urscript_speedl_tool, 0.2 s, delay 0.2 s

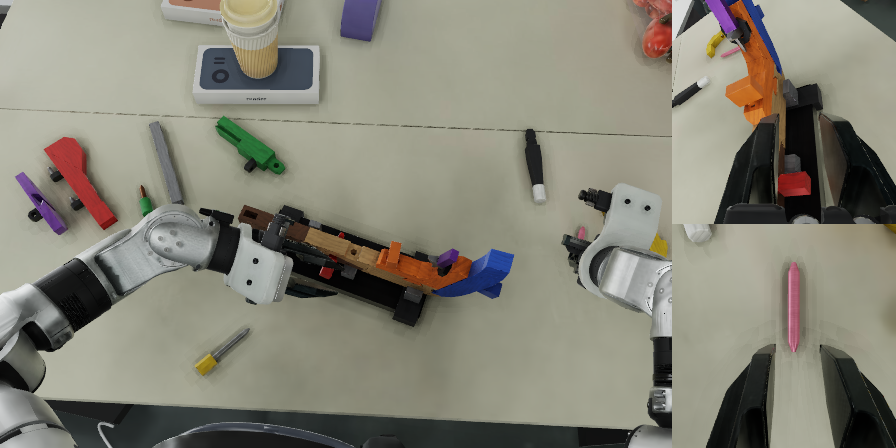R 305 647 248, 15 87 47, 94 3 -35, 22. L -4 579 195, 91 39 -14, -32 46 -83, 21. Camera 683, 0 91 41, 100 0 0

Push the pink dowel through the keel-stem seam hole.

speedl(in_tool([-0.007, 0.000, 0.027, 0.00, 0.00, 0.00]), a=5) # right
rq_move(182) # right
speedl(in_tool([0.000, 0.000, 0.000, 0.00, 0.00, 0.00]), a=5) # left
rq_move(187) # left
